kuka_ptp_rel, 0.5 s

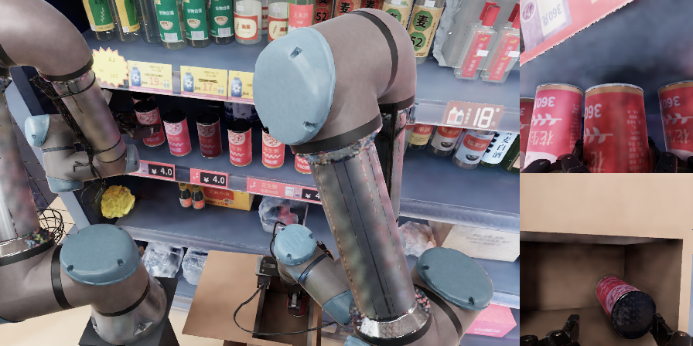R joints 135 -58 162 -200 -103 140, 131 -65 -446, 24 -9 -97, 97 -7 25, 77. L joints 109 -57 131 -215 -146 35, 515 389 -217, 69 -64 -34, 68 73 0, 66. Camera -328 -6 373, 74 6 -67, 8 -100 0

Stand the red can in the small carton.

R: PTP_REL {A1 -0.06, A2 0.05, A3 -0.03, A4 -0.04, A5 0.01, A6 -0.06}
R: GRIP(77.1)
L: PTP_REL {A1 -0.01, A2 -0.07, A3 0.00, A4 0.04, A5 0.01, A6 -0.02}
L: GRIP(24.8)
